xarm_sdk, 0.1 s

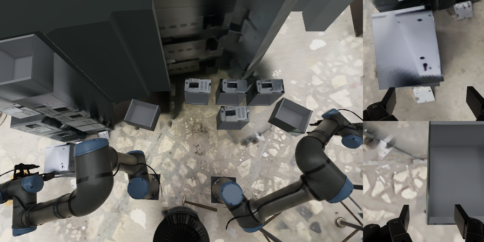R 417 -841 188, 23 46 -86, 89 -46 0, 58. L 60 794 365, 32 10 -94, 8 -99 -8, 87. Camera 76 -26 1376, 30 5 -95, 4 -100 -4
right.set_servo_cartesian([416.8, -841.0, 187.7, -179.7, -31.1, 62.6])
right.set_gripper_position(567)
left.set_servo_cartesian([59.6, 794.0, 364.8, -175.0, -19.1, 3.1])
left.set_gripper_position(848)

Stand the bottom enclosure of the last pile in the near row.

right.set_servo_cartesian([424.6, -828.2, 165.0, -179.7, -31.0, 62.6])
right.set_gripper_position(564)
left.set_servo_cartesian([59.7, 794.1, 364.8, -175.1, -19.1, 3.1])
left.set_gripper_position(849)
